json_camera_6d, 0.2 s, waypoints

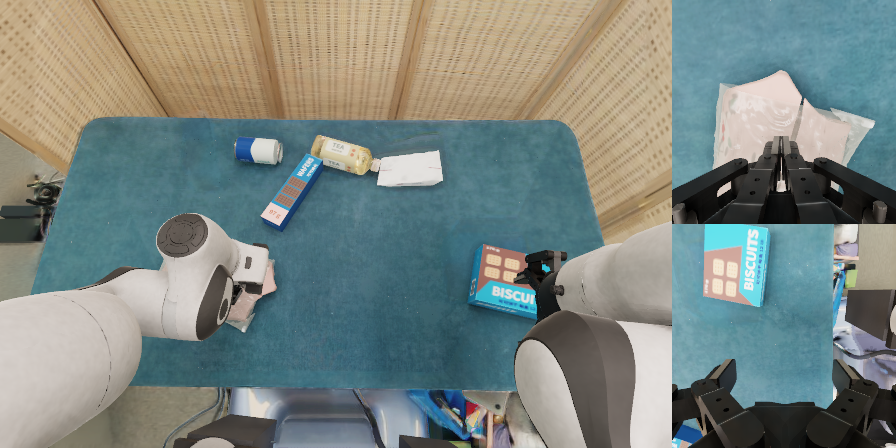R 278 130 535, -1 34 94, -9 94 -34, 85. L -209 126 806, 1 34 94, -9 94 -34, 2. Camera 871, 0 -37 -93
{"right": {"position": [0.278, 0.130, 0.535], "rotation": [0.996, 0.090, -0.025, -0.093, 0.937, -0.336], "gripper": 0.085}, "left": {"position": [-0.209, 0.126, 0.806], "rotation": [0.996, 0.078, -0.034, -0.085, 0.936, -0.341], "gripper": 0.002}}

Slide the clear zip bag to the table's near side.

{"right": {"position": [0.275, 0.132, 0.545], "rotation": [0.985, 0.174, -0.010, -0.165, 0.914, -0.369], "gripper": 0.085}, "left": {"position": [-0.144, 0.182, 0.789], "rotation": [0.998, -0.058, 0.025, 0.063, 0.926, -0.372], "gripper": 0.000}}
